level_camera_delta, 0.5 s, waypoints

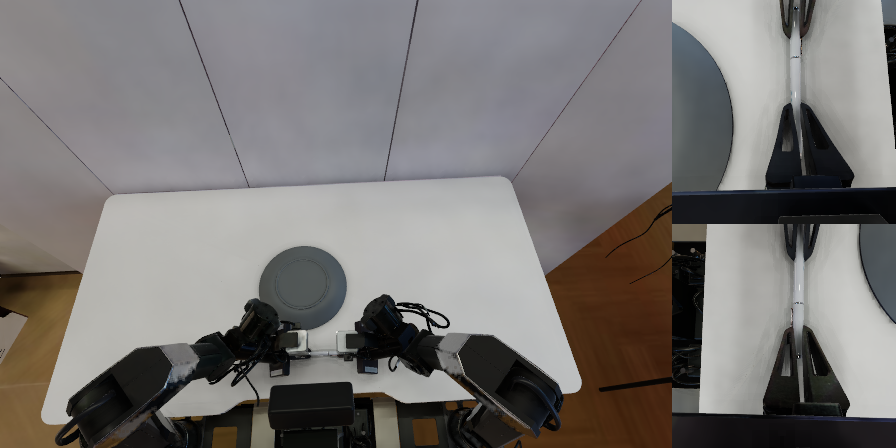R 11 876 153, -71 70 -3, -3 0 100, 9. L -74 876 151, 71 70 3, 4 1 -100, 8. Camera 888, 0 87 49, 100 0 0

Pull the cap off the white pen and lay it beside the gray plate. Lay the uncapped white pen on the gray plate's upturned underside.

R515465500501500500491 L502466498500500500492
